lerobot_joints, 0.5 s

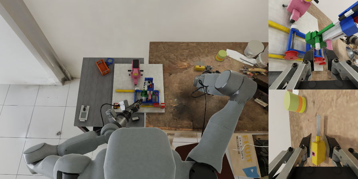R joints -135 -63 35 79 -107 18 -20, 668 -467 45, 67 -31 -68, -70 6 -71, 30. L joints 44 -43 33 -132 -91 -13 -46, 405 -13 134, 72 -50 -48, -1 -70 71, 19. Camera -7 4 1229, 40 2 -91, 1 -100 -1
{"right_j1.pos": -134.8, "right_j2.pos": -63.2, "right_j3.pos": 34.9, "right_j4.pos": 79.3, "right_j5.pos": -107.1, "right_j6.pos": 17.9, "right_j7.pos": -19.9, "right_grip.pos": 30, "left_j1.pos": 44.4, "left_j2.pos": -42.6, "left_j3.pos": 33.0, "left_j4.pos": -132.3, "left_j5.pos": -90.6, "left_j6.pos": -13.4, "left_j7.pos": -45.5, "left_grip.pos": 19}

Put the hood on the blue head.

{"right_j1.pos": -137.5, "right_j2.pos": -63.3, "right_j3.pos": 35.2, "right_j4.pos": 75.2, "right_j5.pos": -107.3, "right_j6.pos": 16.6, "right_j7.pos": -18.4, "right_grip.pos": 30, "left_j1.pos": 44.4, "left_j2.pos": -42.6, "left_j3.pos": 33.0, "left_j4.pos": -132.3, "left_j5.pos": -90.6, "left_j6.pos": -13.4, "left_j7.pos": -45.5, "left_grip.pos": 20}
